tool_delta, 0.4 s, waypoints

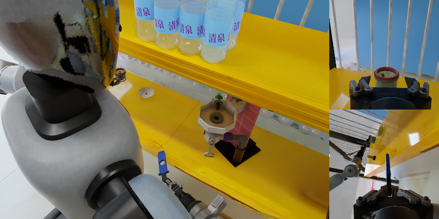R 1 864 486, -54 29 79, 37 92 -8, 10. L -266 860 1117, 35 25 90, 93 -1 -36, 78. Camera 924, 0 71 70, 100 0 0

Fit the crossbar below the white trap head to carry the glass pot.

R569548387528531536490 L498499499500500500501
